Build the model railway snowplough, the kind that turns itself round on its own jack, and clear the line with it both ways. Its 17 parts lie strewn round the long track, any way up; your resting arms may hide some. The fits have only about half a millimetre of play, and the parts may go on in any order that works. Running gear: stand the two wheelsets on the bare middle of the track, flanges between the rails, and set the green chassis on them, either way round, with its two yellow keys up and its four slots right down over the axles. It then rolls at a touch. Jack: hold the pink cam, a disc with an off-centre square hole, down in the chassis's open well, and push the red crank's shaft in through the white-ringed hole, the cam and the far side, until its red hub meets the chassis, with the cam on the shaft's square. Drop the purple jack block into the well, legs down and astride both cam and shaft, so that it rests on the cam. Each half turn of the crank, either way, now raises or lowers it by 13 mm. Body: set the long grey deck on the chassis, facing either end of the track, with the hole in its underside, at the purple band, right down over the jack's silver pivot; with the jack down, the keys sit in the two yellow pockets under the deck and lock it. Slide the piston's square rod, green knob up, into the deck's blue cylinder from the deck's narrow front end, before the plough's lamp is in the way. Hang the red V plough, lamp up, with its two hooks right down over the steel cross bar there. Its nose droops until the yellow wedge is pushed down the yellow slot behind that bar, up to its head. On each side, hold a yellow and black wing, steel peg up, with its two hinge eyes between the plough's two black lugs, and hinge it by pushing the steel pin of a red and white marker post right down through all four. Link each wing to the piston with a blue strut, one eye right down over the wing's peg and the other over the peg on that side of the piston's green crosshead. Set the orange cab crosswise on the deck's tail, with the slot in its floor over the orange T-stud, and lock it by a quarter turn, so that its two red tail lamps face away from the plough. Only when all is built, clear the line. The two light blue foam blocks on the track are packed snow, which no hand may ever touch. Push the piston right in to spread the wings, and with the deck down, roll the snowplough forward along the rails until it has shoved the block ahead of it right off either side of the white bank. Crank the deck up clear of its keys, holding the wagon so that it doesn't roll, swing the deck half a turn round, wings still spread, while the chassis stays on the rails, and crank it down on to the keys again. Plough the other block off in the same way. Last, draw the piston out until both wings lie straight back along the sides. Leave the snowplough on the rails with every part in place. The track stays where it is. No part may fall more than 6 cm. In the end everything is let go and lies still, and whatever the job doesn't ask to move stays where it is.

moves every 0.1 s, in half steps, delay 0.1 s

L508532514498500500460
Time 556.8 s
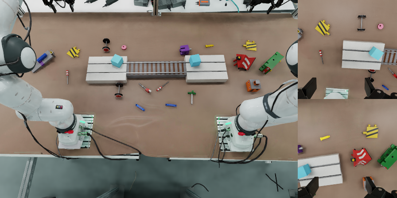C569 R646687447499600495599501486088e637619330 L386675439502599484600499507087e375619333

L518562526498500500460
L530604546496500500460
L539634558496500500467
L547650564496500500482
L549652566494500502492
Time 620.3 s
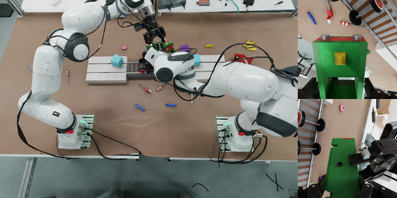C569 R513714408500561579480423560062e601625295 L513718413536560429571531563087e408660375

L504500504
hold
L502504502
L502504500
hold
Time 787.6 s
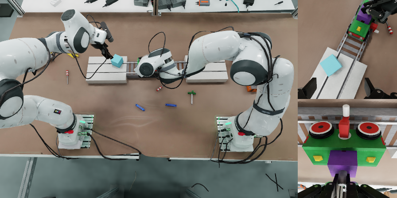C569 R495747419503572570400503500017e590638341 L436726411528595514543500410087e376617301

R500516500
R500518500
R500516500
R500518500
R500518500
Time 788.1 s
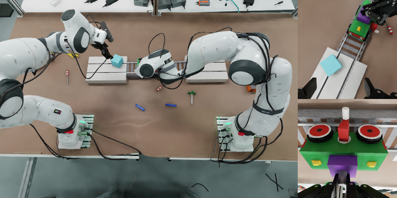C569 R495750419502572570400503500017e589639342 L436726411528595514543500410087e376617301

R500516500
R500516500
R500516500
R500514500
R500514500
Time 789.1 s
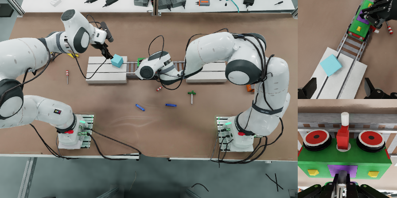C569 R495755419502572569400503500017e588641343 L436726411528595514543500410087e376617301

R500504500
R500506500
R500506500
R502506500
R502506500
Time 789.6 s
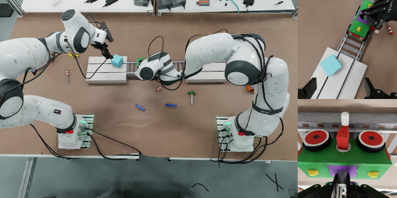C569 R495755419502571570400503500017e587641343 L436726411528595514543500410087e376617301

R502506500
R502504500
hold
R502504500
R502504500
R502504500
R502504500
hold
R502504500
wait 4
R502504500500500498514
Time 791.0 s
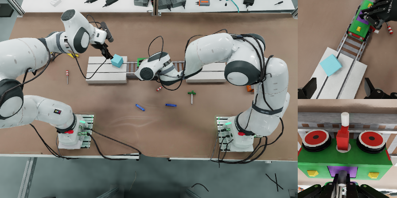C569 R495756419502571571400504499017e587641343 L436726411528595513543500410087e376617301

R502504500500500498512
R502504500500500498512
hold
hold
hold
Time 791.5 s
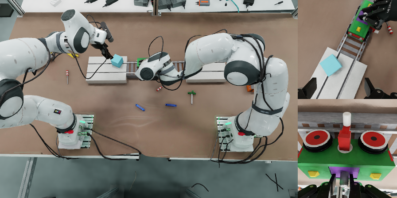C569 R495756420503571571400504500029e587641343 L436726411528595513543500410087e376617301

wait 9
R500488486 L466508504498498502500
R498474474 L434518509498498504500
R498462462 L390530513496496506500
R502450454 L362536515494496508500
R510438452498502502500 L346540517492496508500
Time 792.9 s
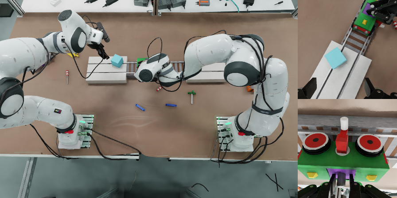C569 R494756417502570571400504498029e587641342 L427729413525596513546500411087e375617301

R518426452498504504500 L344540517492498508500
R542414448494514514500 L348542517492498506500
R569406447490522524500 L350544517492498506500
R604412459484538540500 L352550521492498506500e500496550
R630422473477550554500 L350554523490498508500e499496566
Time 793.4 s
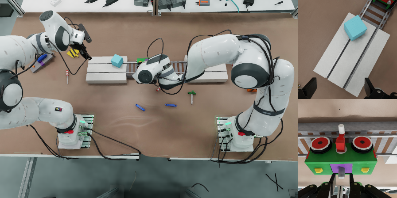C569 R494748409502573569400498504029e591636338 L397735415519598511551500414087e373617303

R648436487473558564500 L350558527490500508500
R658446497471562566500 L350560531490500508500
R658452499469566566500 L350560537490500508500
R654454495469568564500 L346560543492498508500
R650452493467570562500 L344560547492498508500
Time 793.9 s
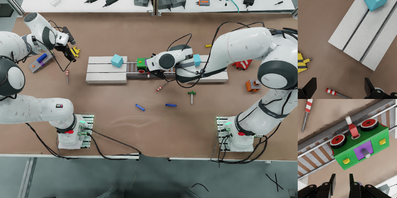C569 R516741410496583555414468541029e609624331 L368743416512599507554499416087e372617310

R644452491467570558500 L342562547492498510500
R642450491467572556500 L340564546492498510500
R640448491469572554500 L338564546492498510500
R638448493468572550500 L336566546492498510500
R638448495468572548500 L334568544492498510500
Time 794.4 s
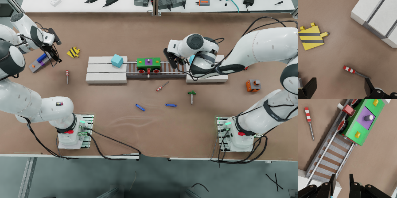C569 R539737411489592538456461581029e624618322 L340750420507600503559499419087e368618325

R636448495468572546500 L332568544492500512500
R632450493466574544500 L332570544492500512500
R626454487464570538500 L330570542492500512500
R616454485464568536500 L328570542492500512500
R598456485468558532500 L334570540494500512500
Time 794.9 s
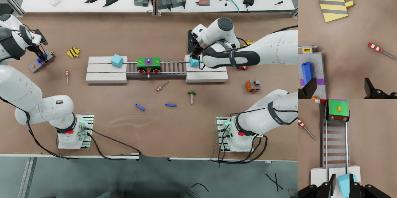C569 R563732414481595523507478597029e637616313 L311758425501600500563499422087e360623341

R586458485470554528500 L340568538494500512500
R568464485476546522500 L364574535494502512500
R556466487480540518500 L386580531494502510500
R534470488488528514500 L424584525496504508500
R518472490494518512500 L452584520496506504500
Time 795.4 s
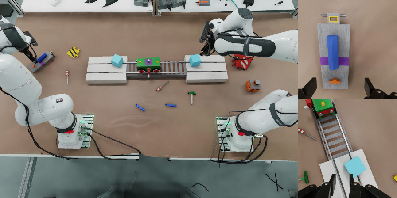C569 R578729413476596512535497594029e644617309 L288767428496600497566500425087e352632355

R508474490498512510500 L472566516498506504500
R504474490500510510500 L482546514500506502500
R504474490500508508500 L486530514500506502500
R504476492500508508500 L488520514
R506478492500506508500 L490518512
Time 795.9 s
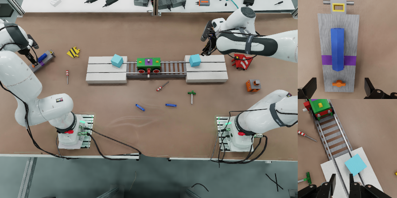C569 R579728413474596512540500592029e645617308 L284774429494600495566500425087e350637360

R506484492500504506500 L490520510
R506492492 L492522510
R504500494 L492520508
R500504498 L494514506
R498506500 L496504502
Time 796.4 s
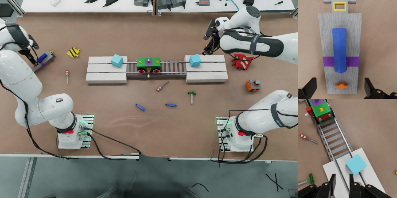C569 R580725412471595512542501591029e647617304 L283776430494600495564501423087e349638362

R498504504 L500498502
R498504506 L504492500
R498502506 L504492498
R498502506 L506494496
R498502506 L504494496
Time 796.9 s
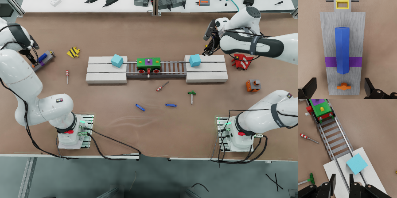C569 R580726411471595512542501591029e647617304 L282777431493600495563501423087e349639363

R498502506 L504496496
R498502506 L504496496
R498502506 L504496496
R498502506 L504496496
R498502506 L504496496
R498502506 L504496496
R498502506 L504496494
R498500506 L504498494
R498500504 L504500494
L504500496
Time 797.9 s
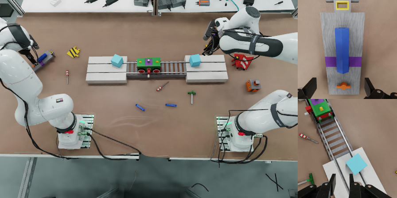C569 R580726412472595512542501591029e647617305 L283777431493600496564501423087e349639363

hold
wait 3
L500514500
L498530498
L498538498
L496546500
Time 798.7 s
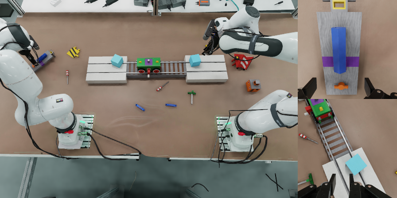C569 R579726412472595512542501591029e646617305 L283777429494600495564500423087e349639362

L492542506
L490534510
L490526514
L490520514
L490518516
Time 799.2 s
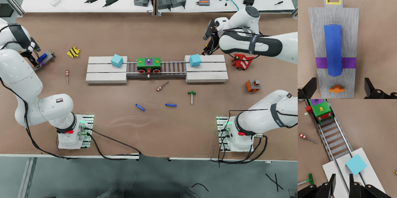C569 R579726412472595512541501591029e646617305 L284780428494600494564499423087e349640363

L490518516
L490518512
L492514510
L492508508
L494502506
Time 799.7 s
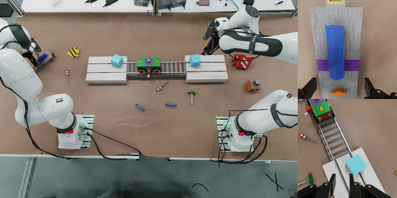C569 R579726412472595512541501591029e646617305 L283783429493600495564501423087e348641364

L496498504
hold
hold
L504498498
L504498498
L504498498
L502498496
L502498496
L502498496
L502498496
L502498496
L502498496
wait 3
L500504498
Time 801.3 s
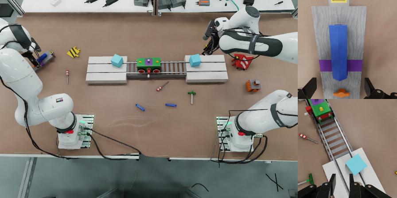C569 R579726412472595512542501591029e646617305 L283783430493600495564501423087e348642365

L500510498
L500512498
L500518498
L498524498
L498526498
L496530500
L496532504
L494530506
L494524508
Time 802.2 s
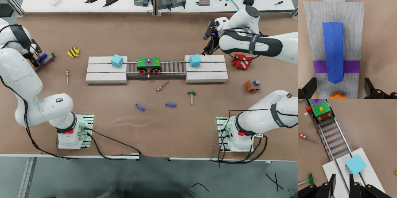C569 R579726412472595512542501591029e646617305 L283786428494600494564499423087e347643366

L494520508
L494516510
L494514510
L494514510
L494514508
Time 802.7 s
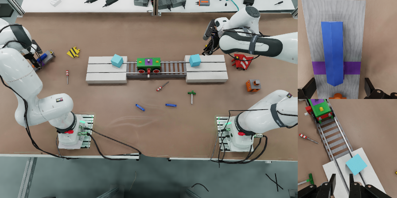C569 R579726412472595512541501591029e647617305 L283787428494600495564500423087e347643366

L494510506
L494504506
L496500504
L498496504
hold
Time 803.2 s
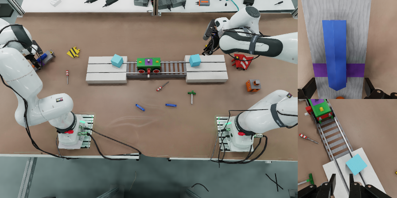C569 R579726412472595512541501591029e647617305 L282789429493600495564501423087e346645367

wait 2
L502500498
L502500496
L502500496
L502500498
L502498498
L502500496
L502500498
L502500496
L502498498
L502500498
L502498498
L502498498500500500460
L502498498500500500460
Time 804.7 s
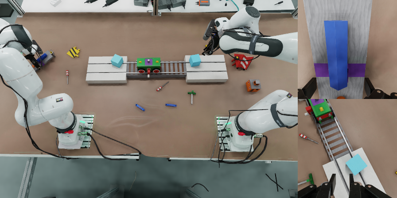C569 R579726412472595512542501591029e647617305 L282789429493600495564501423087e346645367

L502498498500500500460
L502496498500500500460
L502496498500500500460
L502496498500500500460
L502496498
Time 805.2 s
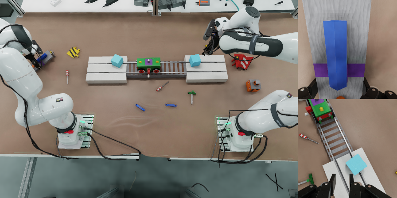C569 R579726412472595512542501591029e647617305 L282789429493600495564501423077e346645367

L502496498
L502496498
L502496498
L502496498
L502496498
L502496498
L502496498
L502496498
L502496498
L502496498
L502496498
L502496498
L500496500
L500496502
L498496504
L498496504
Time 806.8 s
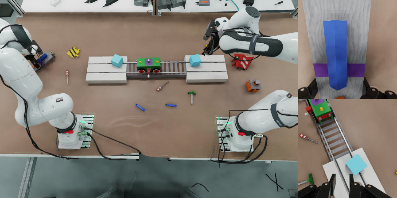C569 R579726412472595512541501591029e647617305 L283789429494600495564500423077e347644367

L498496504
L500460504
L502426504
L536392500500504502490
L566370493500506502490
L600370485498510504490
L624380477498510506490
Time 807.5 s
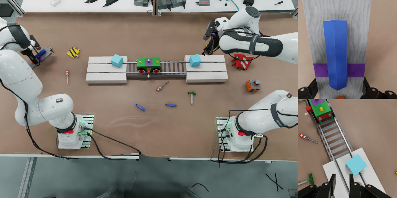C569 R579726412472595512541501591029e647617305 L288775431494600496561500421077e351637360

L636390475498510508490
L636398473500510508490
L632400475500510508490
L626400477500510508490
L626404481500510508490
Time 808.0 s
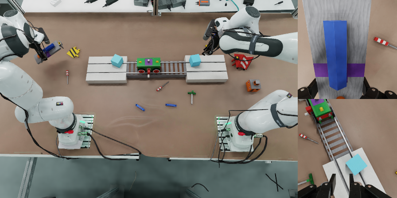C569 R579726412472595512541501591029e647617305 L314756428492600496554501416077e363623342

L628406485502510508490
L638426489502510508490
L644444489502510510490
L648466491502512510490
L648480493502512510490
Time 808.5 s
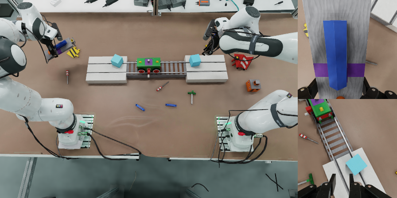C569 R579726412472595512541501591029e647617305 L342743425491599496546501411077e369618326

L648488495502512510490
L646490497502512510490
L646488499502512512490
L648486501502512512490
L650484503502512510490
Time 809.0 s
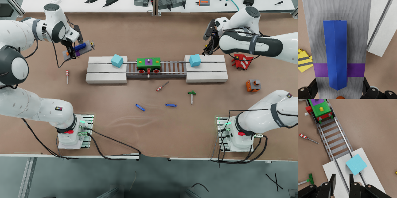C569 R579726412472595512541501591029e647617305 L373742421488599496537501407077e373617320

L650484507504512510490
L652484511504512508490
L656484515502512508490
L660486518502512508490
L666492522500510508490
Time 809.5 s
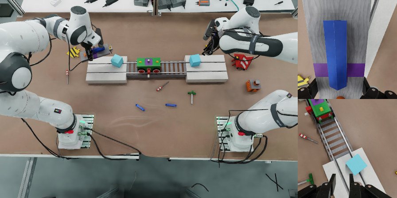C569 R579726412472595512541501591029e647617305 L402741417483599498526503403077e378617320

L670500524498510506490
L674504528498510506490
L676506528498510506490
L678506530498510506490
L678506530498512508490
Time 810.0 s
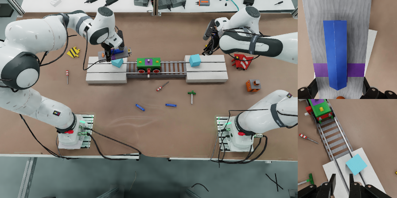C569 R579726412472595512541501591029e647617305 L432740414481598499516502401077e385619327

L678504530498512508490
L680506530498512508490
L682506530500510508490
L678510530500510506490
L672514530500508506490
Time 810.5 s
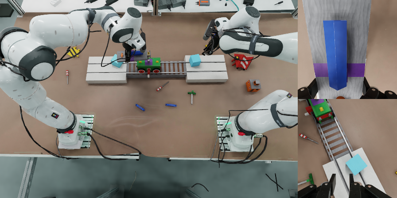C569 R579726412472595512541501591029e647617305 L462739412477597500505501400077e396625339

L640536529500504506490
L612556531500502504490
L572570535
L542576534
L524554534502494502490
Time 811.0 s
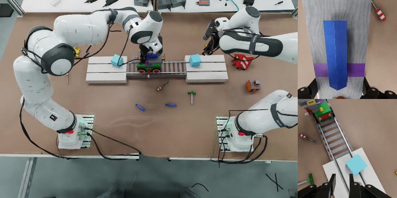C569 R579726412472595512541501591029e647617305 L483744412475597499498499400077e407634349

L520534532504494500490
L520516532506494500490
L518508532508494498490
L518506532508494500490
L516508530508496500490
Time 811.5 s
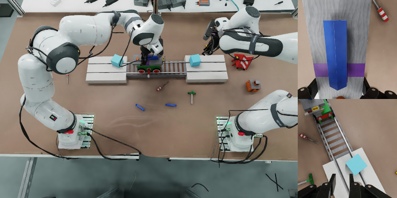C569 R579726412472595512541501591029e647617305 L483749412474597498499498400077e409637352

L516510524506496500490
L514512516
L510512508
L506508504
hold
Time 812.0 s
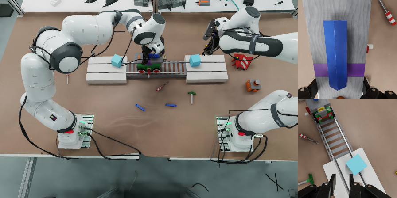C569 R579726412472595512541501591029e647617305 L485750416474597500501500400077e411639354

L498496500
L496492498
L496492498
L494494498
L494494498
L494494498
L494504496
L494514496
L494520496
L496524496
L498522496
